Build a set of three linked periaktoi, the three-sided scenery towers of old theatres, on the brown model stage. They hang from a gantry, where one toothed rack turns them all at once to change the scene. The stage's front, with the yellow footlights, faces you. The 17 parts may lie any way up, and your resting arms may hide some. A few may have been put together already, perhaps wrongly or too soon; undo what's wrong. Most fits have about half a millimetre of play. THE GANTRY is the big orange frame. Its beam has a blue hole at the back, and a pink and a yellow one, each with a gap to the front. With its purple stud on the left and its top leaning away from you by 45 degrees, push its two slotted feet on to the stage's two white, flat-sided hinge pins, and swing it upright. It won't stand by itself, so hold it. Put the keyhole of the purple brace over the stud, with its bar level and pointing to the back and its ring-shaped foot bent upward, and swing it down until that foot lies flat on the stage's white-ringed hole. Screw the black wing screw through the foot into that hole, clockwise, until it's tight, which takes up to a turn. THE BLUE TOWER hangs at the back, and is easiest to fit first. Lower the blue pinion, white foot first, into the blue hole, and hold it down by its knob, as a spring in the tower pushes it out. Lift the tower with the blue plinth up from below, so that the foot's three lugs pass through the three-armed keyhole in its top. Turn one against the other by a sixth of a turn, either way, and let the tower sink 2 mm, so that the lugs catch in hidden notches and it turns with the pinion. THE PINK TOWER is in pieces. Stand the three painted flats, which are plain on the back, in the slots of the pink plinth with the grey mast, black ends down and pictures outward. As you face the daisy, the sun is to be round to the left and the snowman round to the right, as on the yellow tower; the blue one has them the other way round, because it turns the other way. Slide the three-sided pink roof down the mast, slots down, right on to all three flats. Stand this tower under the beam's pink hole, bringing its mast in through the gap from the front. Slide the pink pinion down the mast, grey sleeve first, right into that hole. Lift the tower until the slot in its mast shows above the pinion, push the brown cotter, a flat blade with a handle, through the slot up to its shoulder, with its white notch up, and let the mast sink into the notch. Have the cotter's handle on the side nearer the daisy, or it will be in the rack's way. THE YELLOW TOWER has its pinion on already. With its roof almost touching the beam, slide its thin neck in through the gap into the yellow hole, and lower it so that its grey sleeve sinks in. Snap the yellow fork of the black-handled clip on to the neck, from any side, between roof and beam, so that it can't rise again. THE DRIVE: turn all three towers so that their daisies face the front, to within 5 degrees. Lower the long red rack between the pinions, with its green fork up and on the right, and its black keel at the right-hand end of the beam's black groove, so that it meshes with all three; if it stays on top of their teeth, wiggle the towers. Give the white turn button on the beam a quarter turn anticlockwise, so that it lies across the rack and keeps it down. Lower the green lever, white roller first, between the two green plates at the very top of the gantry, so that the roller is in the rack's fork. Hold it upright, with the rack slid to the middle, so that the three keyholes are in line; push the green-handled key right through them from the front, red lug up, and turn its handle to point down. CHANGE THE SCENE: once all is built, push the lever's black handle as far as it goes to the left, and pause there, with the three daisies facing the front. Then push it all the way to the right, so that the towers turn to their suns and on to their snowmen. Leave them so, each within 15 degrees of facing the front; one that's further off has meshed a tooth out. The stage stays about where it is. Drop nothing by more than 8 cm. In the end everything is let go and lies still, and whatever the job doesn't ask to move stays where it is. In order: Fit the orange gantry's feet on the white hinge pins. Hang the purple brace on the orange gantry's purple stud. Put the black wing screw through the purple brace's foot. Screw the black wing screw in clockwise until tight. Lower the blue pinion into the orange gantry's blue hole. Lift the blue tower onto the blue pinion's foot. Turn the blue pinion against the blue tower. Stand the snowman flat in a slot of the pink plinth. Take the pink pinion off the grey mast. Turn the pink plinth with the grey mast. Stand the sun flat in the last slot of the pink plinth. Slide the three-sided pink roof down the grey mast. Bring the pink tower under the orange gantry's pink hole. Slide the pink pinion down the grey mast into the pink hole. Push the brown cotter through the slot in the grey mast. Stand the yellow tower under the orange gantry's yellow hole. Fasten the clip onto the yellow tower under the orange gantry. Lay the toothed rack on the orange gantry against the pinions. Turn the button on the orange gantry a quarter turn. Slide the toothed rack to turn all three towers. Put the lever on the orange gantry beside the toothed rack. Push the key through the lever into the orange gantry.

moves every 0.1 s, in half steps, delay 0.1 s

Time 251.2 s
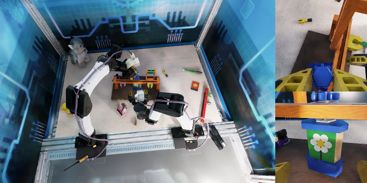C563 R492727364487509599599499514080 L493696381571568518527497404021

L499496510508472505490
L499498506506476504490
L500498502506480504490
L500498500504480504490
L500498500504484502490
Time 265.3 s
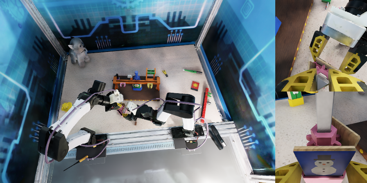C563 R470735332412534534535499594051 L469715335568572513518501402011

R504482500
R502478500
R500474500
R498470502502500502490
R498464504 L496502502
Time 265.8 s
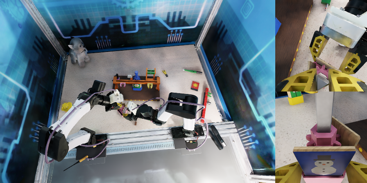C563 R471735332413536533535499594051 L469715335569571513518500402011

R496466504 L496502502
R496466502 L496504502
R494466501503500506490 L496504502
R494466501503500506490 L494504501
R494466501503500506490 L494504501
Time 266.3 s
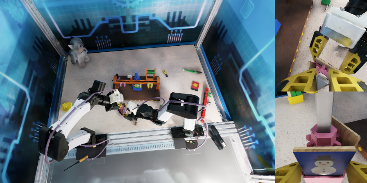C563 R471734332413537533535499594051 L469714335570571512518500402011

R494466503503500506490 L496504502
R494468503503500508490 L496504500
R492472503503500508490 L496506500
R490474501503500508490 L494508499
R490474501503500508490 L494508499
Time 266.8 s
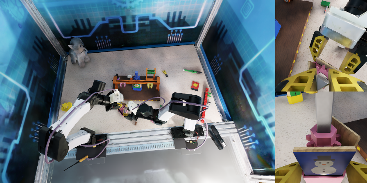C563 R472734332414538534536498593051 L470714335570570512517500402011

R490474503503500508490 L494508499
R490476503503500510490 L494508497
R490476501501500510490 L494508497
R490478501501500510490 L494508497
R490478503501500510490 L494508497
R490478501501500508490 L494508499
R490478501501498508490 L494508499
R490478501501498508490 L496508500
R492478501501498508490 L496506500
R492480503501500508490 L496508500
R492480501501500508490 L496508502
R492480501501500508490 L496508500
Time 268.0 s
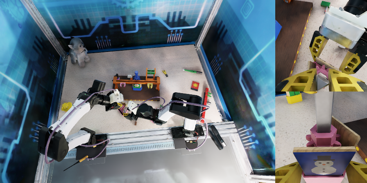C563 R472733332414538534536498593051 L470713335570570513517501401011

R492482501501500508490 L496508500
R494482501501500508490 L496508500
R494482501501500508490 L496508500
R494484501501500508490 L496508502
R494484499501500506490 L496508500
R510528495497500490490 L507498493493500493490
R514544497495500486490 L511498489491500491490
R500500500500500500490 L511498489491500491490
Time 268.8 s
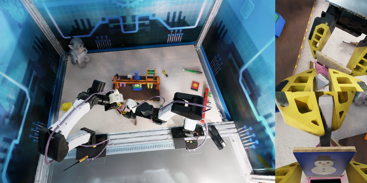C563 R469725333411528535536499593051 L467715336566573516518505402011

L511498489491502491490
L511498489491502491490
L511498489491500491490
R517502493500500498490 L511498489491500491490
R535504487499500494490 L511498489491500491490
R552504482499500494490 L511498489491500491490
R566520476497500488490 L511498489491500491490
R575554472492500475490 L504498494494500496490
